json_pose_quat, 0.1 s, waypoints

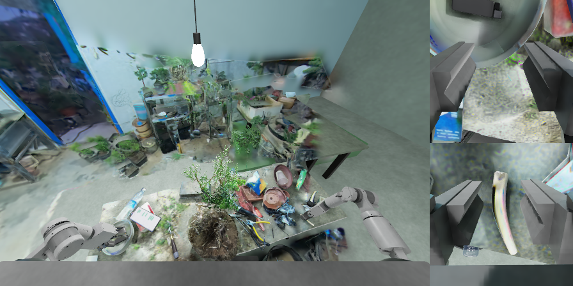R 457 -551 31, 12 7 -99, 49 -87 0, 31. L 305 460 131, 15 -2 -99, 60 -79 11, 39. Base. Camera 105 0 952, 73 0 -68, 0 -100 0
{"right": {"position": [0.457, -0.551, 0.031], "rotation": [0.017, -0.965, -0.252, -0.068], "gripper": 0.031}, "left": {"position": [0.305, 0.460, 0.131], "rotation": [0.034, 0.944, 0.320, 0.069], "gripper": 0.039}, "base": [0.000, 0.000, 0.000]}

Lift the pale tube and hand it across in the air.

{"right": {"position": [0.457, -0.551, 0.029], "rotation": [0.017, -0.966, -0.249, -0.068], "gripper": 0.030}, "left": {"position": [0.305, 0.460, 0.130], "gripper": 0.041}, "base": [0.000, 0.000, -0.001]}
